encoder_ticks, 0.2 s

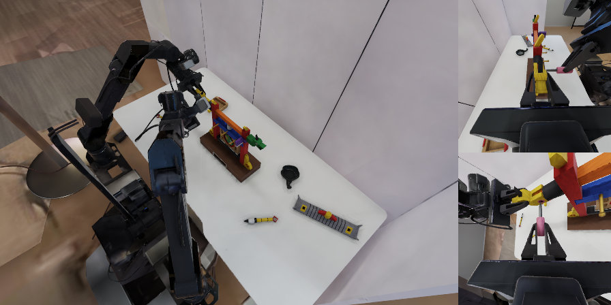R joints 57 128 -96 0 -19 63, 358 123 223, 71 48 -51, 3 -75 -66, 15. L joints -2 135 -113 56 -77 80, 423 160 237, 2 -97 -25, -100 -2 -2, 21. Camera 30 -471 900, 37 43 -82, 76 -65 0
2698,3507,961,2048,1831,2762,15,2030,3589,762,2690,1176,2959,21

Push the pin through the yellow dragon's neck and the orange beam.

2688,3518,943,2055,1837,2758,0,2030,3588,762,2690,1176,2959,0
